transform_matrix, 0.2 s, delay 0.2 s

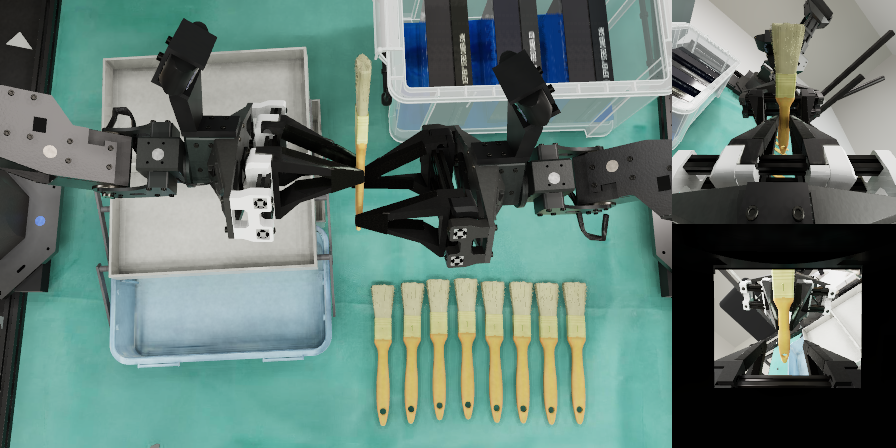R -22 -12 251, -7 100 2, 78 7 -62, 47. L -2 2 278, -1 -100 -2, -76 -1 65, 12. Camera -150 0 799, 18 3 -98, 1 -100 -2
right matrix: 0.622 0.780 -0.073 -0.022 0.033 0.067 0.997 -0.012 0.782 -0.623 0.016 0.251; gripper: 0.047
left matrix: 0.650 -0.760 -0.006 -0.002 -0.019 -0.008 -1.000 0.002 0.760 0.650 -0.019 0.278; gripper: 0.012

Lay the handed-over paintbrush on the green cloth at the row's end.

right matrix: 0.615 0.785 -0.077 -0.023 0.035 0.071 0.997 -0.009 0.788 -0.615 0.017 0.251; gripper: 0.002
left matrix: 0.649 -0.761 -0.008 -0.003 -0.020 -0.007 -1.000 0.002 0.761 0.649 -0.020 0.278; gripper: 0.000
